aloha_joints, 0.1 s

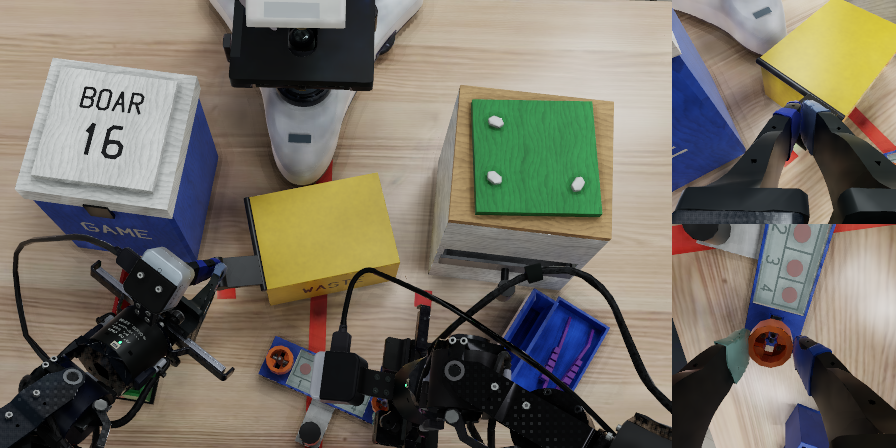R joints 20 42 -67 98 25 24 -45, 168 -71 49, 3 27 -96, 100 -10 0, 28. L joints -6 -48 51 90 -37 5 -11, 283 101 114, 74 -53 -42, -59 -81 0, 0. Camera 58 -25 903, 33 1 -94, 4 -100 0
[-0.102, -0.843, 0.891, 1.569, -0.646, 0.089, -0.193, 0.00, 0.355, 0.726, -1.170, 1.717, 0.430, 0.426, -0.782, 0.28]

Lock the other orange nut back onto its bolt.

[-0.102, -0.843, 0.891, 1.569, -0.646, 0.089, -0.193, 0.00, 0.358, 0.711, -1.171, 1.700, 0.430, 0.429, -0.781, 0.00]
